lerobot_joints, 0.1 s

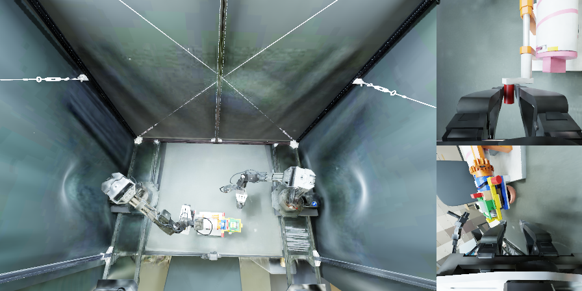R joints -19 8 36 54 66 -36, -57 -147 97, -73 12 -67, 65 -18 -74, 30. L joints -34 2 28 38 61 -48, -93 129 128, 41 -36 -84, -89 2 -45, 13. Camera -196 16 1252, 43 -2 -90, 1 -100 3
{"right_j1.pos": -18.5, "right_j2.pos": 8.2, "right_j3.pos": 36.4, "right_j4.pos": 53.6, "right_j5.pos": 65.8, "right_j6.pos": -36.3, "right_grip.pos": 46, "left_j1.pos": -34.5, "left_j2.pos": 2.2, "left_j3.pos": 27.8, "left_j4.pos": 38.2, "left_j5.pos": 61.5, "left_j6.pos": -48.4, "left_grip.pos": 20}

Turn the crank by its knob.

{"right_j1.pos": -18.5, "right_j2.pos": 8.2, "right_j3.pos": 36.4, "right_j4.pos": 53.6, "right_j5.pos": 65.8, "right_j6.pos": -36.3, "right_grip.pos": 47, "left_j1.pos": -38.1, "left_j2.pos": 4.0, "left_j3.pos": 25.0, "left_j4.pos": 37.3, "left_j5.pos": 62.3, "left_j6.pos": -50.7, "left_grip.pos": 0}
